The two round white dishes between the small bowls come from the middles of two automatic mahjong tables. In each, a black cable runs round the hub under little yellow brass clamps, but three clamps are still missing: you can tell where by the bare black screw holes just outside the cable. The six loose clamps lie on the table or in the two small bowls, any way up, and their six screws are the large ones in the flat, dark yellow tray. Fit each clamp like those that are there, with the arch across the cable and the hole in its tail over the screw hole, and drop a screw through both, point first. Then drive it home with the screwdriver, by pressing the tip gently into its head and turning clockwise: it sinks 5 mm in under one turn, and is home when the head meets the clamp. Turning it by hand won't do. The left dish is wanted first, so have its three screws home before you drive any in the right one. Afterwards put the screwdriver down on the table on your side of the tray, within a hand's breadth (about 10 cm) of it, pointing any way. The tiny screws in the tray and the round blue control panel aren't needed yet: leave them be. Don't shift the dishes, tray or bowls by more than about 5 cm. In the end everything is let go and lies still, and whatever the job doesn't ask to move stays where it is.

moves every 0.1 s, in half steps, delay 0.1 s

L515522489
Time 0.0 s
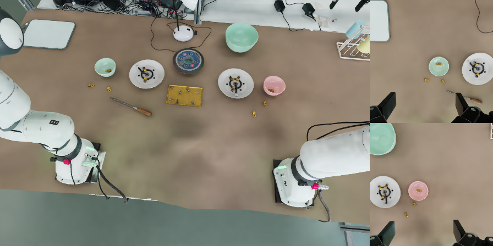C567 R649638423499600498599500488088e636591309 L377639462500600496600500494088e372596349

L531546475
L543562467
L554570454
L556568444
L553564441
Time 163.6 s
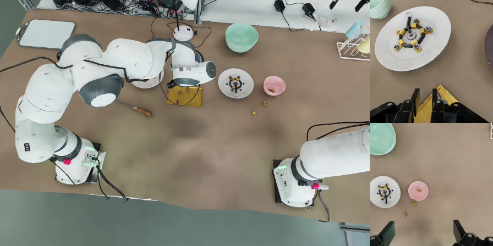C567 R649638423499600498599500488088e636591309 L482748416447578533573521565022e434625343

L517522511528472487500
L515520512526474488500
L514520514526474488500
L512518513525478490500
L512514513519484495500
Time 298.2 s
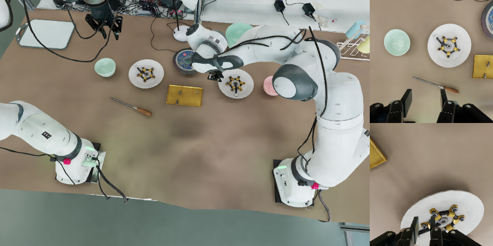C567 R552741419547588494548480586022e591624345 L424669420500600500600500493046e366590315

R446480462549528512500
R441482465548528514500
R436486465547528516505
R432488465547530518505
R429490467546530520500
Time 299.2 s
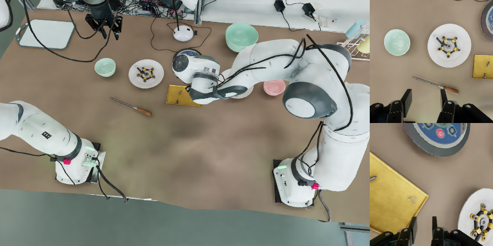C567 R523740405529590533578458546027e587613327 L424669420500600500600500493046e366590315

R426508474542528529500
R423512477542528531500
R426520480541528533500
R425528484539528532500
R428536487538526534500
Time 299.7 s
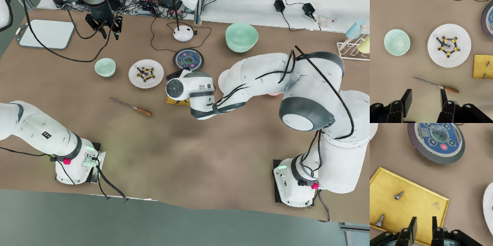C567 R509741398519584551591466523027e581614320 L424669420500600500600500493046e366590315

R431538491538524534500
R448528502529518526500
R452526507527516525500
R452520514527516525500
R453518516527516525500
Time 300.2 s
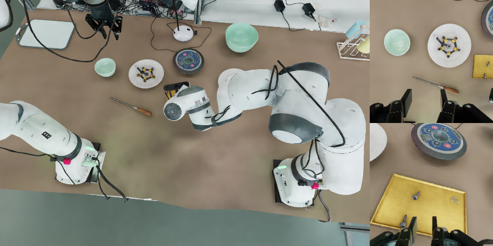C567 R501747393512577563598479507027e575619314 L424669420500600500600500493046e366590315

R456516515522512521500
R458516516521510519500
R459514517521508519500
R462512520521508519500
R463514518519508518500
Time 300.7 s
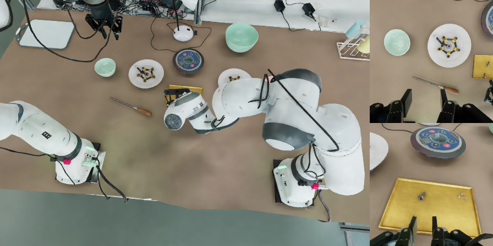C567 R498751392508571570599489500027e571622311 L424669420500600500600500493046e366590315

R462514515519508518500
R461512517519508518500
R463508518516506515500
R468504518513504511500
R469498520512502509500
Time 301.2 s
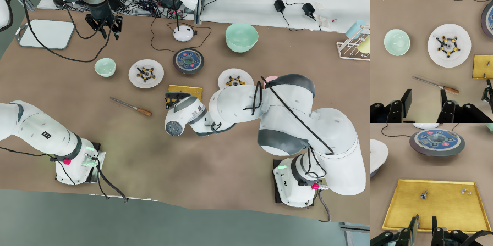C567 R497754392506568573600496496027e568625309 L424669420500600500600500493046e366590315

R471496521510500506500
R471494519510500506500
R471496519509502505500
R475498514509502505500
R484502509505500504500
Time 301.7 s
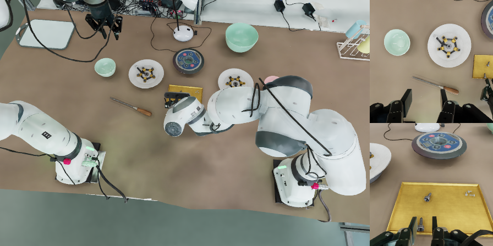C567 R494753393505566575600498495027e567626308 L424669420500600500600500493046e366590315

R493502506
hold
hold
R502496501
R503496499
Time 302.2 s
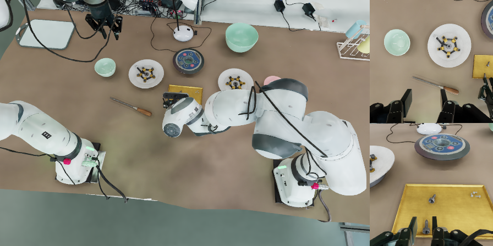C567 R493754394504564577600500495027e565628307 L424669420500600500600500493046e366590315

R503498497
R503498497
R503498497
R503498497
R503498497
R503498497
R504504500
R504508500500502500500
R504510501
R504516501
R503522503
R503524503498504499500
R503522503
R501520503
R499518502
R497516501
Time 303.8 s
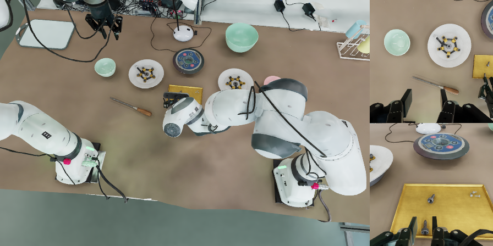C567 R493755395504564576600500495027e565629308 L424669420500600500600500493046e366590315

R496516500
R496514500
R495510502
R495506502
hold
hold
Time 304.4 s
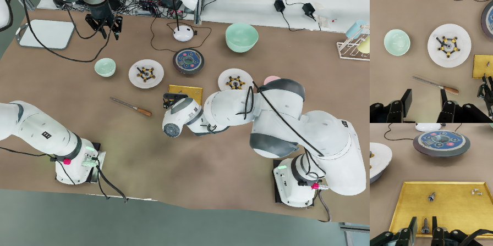C567 R493757395504565576600500494027e565630309 L424669420500600500600500493046e366590315

hold
R503498499
R504498500
R504498500
R504498500
R504498500
R504498500
R504498500
R503502499
R503504497
R503508497
R503512499
R503514499
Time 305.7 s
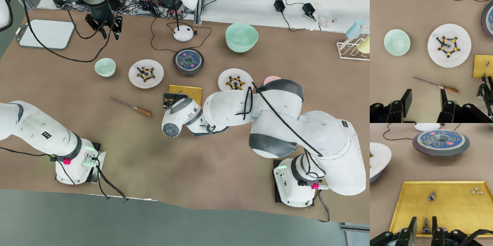C567 R493757395505565576600500493027e564631309 L424669420500600500600500493046e366590315

R501514498
R498510499
R496508499
R496504500
R496502500
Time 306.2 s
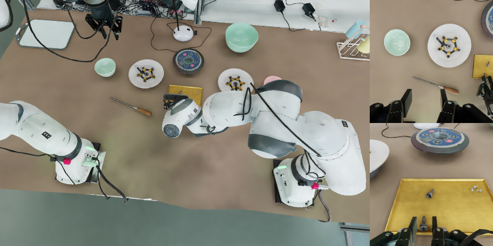C567 R493759395506565576600499493027e564631309 L424669420500600500600500493046e366590315

R496502500
R496502500
R496502500
R496502500
R496502500
R496502500
R496502500
hold
R498500499502500501474
R500500500502500501474
R500500500502500501474
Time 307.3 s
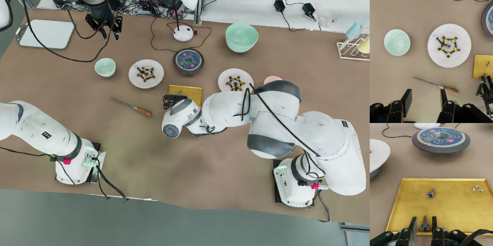C567 R493759395505565576600499493019e563632309 L424669420500600500600500493046e366590315

R500498500502500501488
R500498500500498500488
R500498500500498500488
hold
hold
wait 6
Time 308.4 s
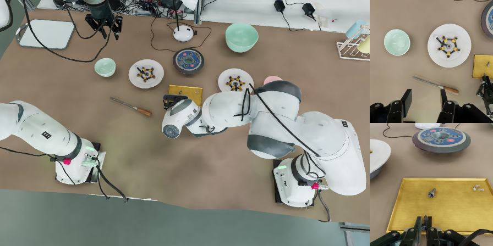C567 R492759395505565576600500494012e563632309 L424669420500600500600500493046e366590315

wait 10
R502484501
R502470501
R515456501488506504490
R526442504476512508490
R545440504462520511490
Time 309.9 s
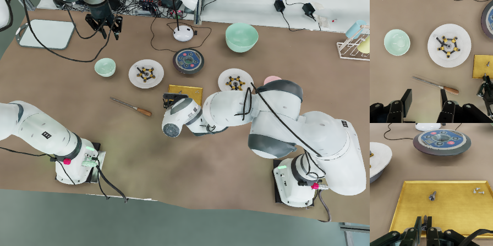C567 R493757395504565576600501493012e565630309 L424669420500600500600500493046e366590315

R559440508453522512490
R568444507450524513490
R571450504450524513490
R575456501450526513490
R575462499452526514490
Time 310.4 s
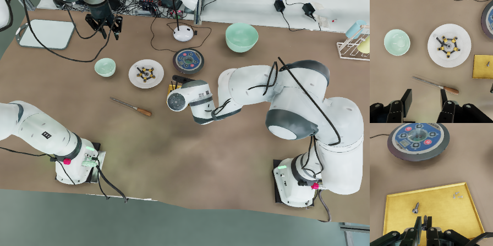C567 R503747400509582556597506476012e576618318 L424669420500600500600500493046e366590315

R577466500454526514490
R581466501456526515490
R585468502456528515490
R587468503458530516490
R563474496469520509490
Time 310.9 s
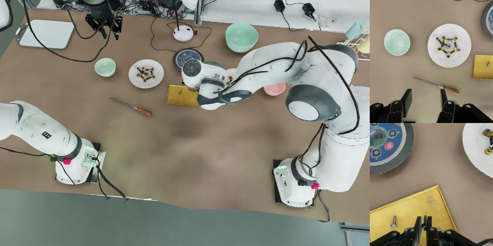C567 R518742404509595531589507455012e589611325 L424669420500600500600500493046e366590315

R566474495470520510490
R567476492469522509490
R554478487471518508490
R564476495472520511490
R569476499472522513490
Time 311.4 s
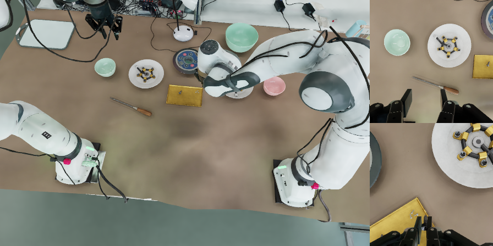C567 R532740407506599516580505440012e597607329 L424669420500600500600500493046e366590315

R563478496472520511490
R569478499474522512490
R571478499473524513490
R562478496475520514490
R565480499476522517490
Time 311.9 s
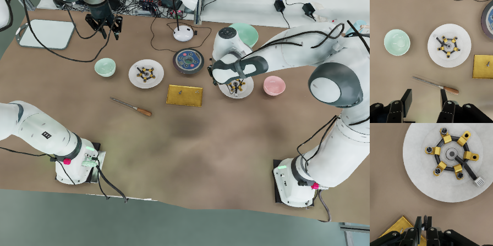C567 R547739411502600503568500426012e604605331 L424669420500600500600500493046e366590315

R568480500478524519490
R560480499480522518490
R566482502481524521490
R566484502481526521490
R556484500483522521490
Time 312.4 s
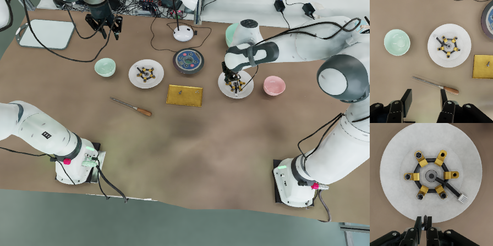C567 R562739415494600494553498415012e611603333 L424669420500600500600500493046e366590315

R561486504485526522490
R562488506486528525490
R548488503489522524490
R550490504492524527490
R545492506493526529490
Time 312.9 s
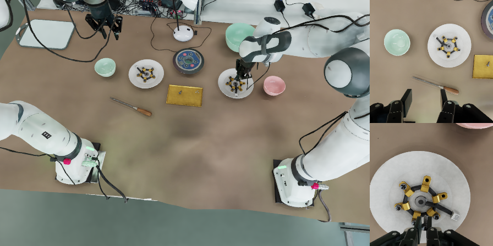C567 R577740418483598490535496406012e617603334 L424669420500600500600500493046e366590315

R533490504494522526490
R529494507499520525490
R520494510501520526490
R512494509501518526490
R507494509502514522490
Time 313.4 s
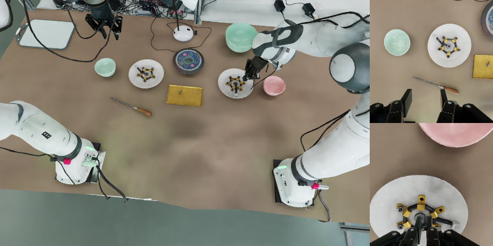C567 R586742420470595490519496402012e621603336 L424669420500600500600500493046e366590315

R503494510502512522490
R496496511505512521490
R494498510505512521490
R491500512505510521490
R491500512505510521490
